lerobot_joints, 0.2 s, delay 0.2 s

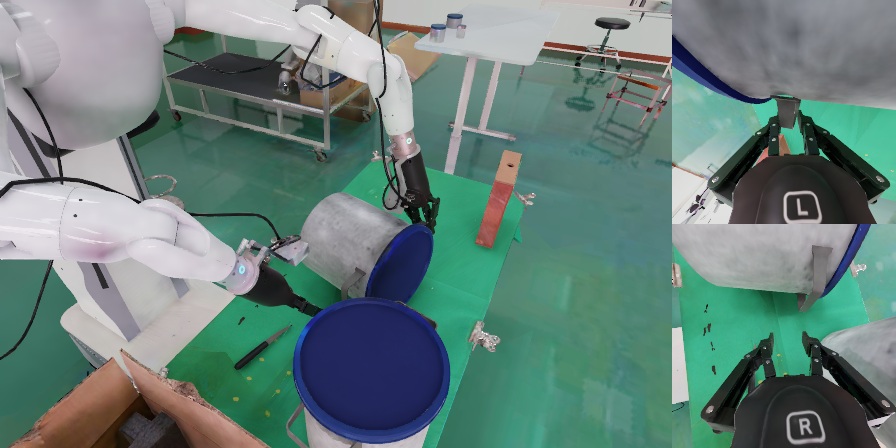R joints 87 -65 -85 65 -87 -44 35, 461 19 136, 18 55 -82, 98 -14 13, 50. L joints -98 61 86 -29 97 56 9, 578 390 147, 33 7 -94, -93 17 -31, 29. Camera 817 -427 841, -42 65 -64, 84 54 0
{"right_j1.pos": 87.3, "right_j2.pos": -64.5, "right_j3.pos": -85.1, "right_j4.pos": 64.8, "right_j5.pos": -87.4, "right_j6.pos": -44.5, "right_j7.pos": 34.5, "right_grip.pos": 52, "left_j1.pos": -98.2, "left_j2.pos": 60.7, "left_j3.pos": 86.0, "left_j4.pos": -29.5, "left_j5.pos": 97.4, "left_j6.pos": 56.1, "left_j7.pos": 8.8, "left_grip.pos": 30}

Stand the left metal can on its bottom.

{"right_j1.pos": 81.7, "right_j2.pos": -64.8, "right_j3.pos": -73.1, "right_j4.pos": 55.4, "right_j5.pos": -72.7, "right_j6.pos": -43.3, "right_j7.pos": 17.0, "right_grip.pos": 52, "left_j1.pos": -98.2, "left_j2.pos": 60.7, "left_j3.pos": 86.0, "left_j4.pos": -29.5, "left_j5.pos": 97.4, "left_j6.pos": 56.1, "left_j7.pos": 8.8, "left_grip.pos": 0}
